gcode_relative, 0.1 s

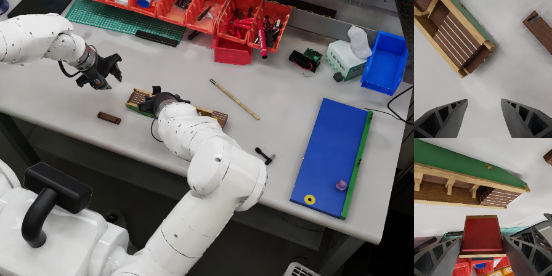R 506 99 119, 50 60 -62, -64 74 20, 42. L 503 263 87, 33 -17 -93, -75 56 -36, 32. Camera -101 -397 1181, 45 24 -86, 48 -88 0

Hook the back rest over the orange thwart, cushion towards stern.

T1 G91 G1 X1.2 Y-2.5 Z0.1 A1.1 B3.1 C-1.6 S0.0
T2 G91 G1 X0.0 Y0.0 Z0.0 A0.0 B0.0 C0.0 S31.6
